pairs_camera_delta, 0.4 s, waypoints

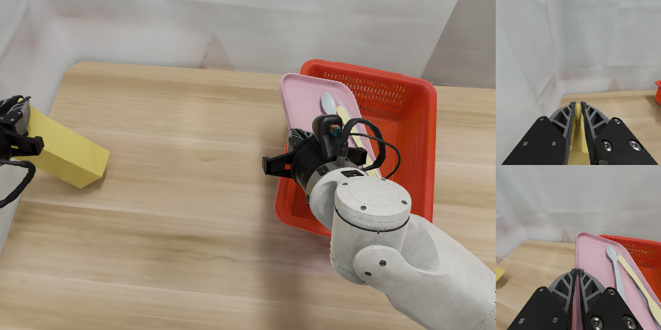R 73 -44 687, -23 -49 84, 97 -10 20, 4. L -335 -89 651, 15 -62 77, 99 16 -6, 9. Camera 802, 0 -41 -91

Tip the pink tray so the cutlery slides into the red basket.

R: position x=+12 y=-20 z=-12 rotation rx=-1.7 ry=-9.4 rz=+9.6 grip=-4 | L: position x=+0 y=+0 z=+0 rotation rx=+0.0 ry=+0.0 rz=+0.1 grip=-9
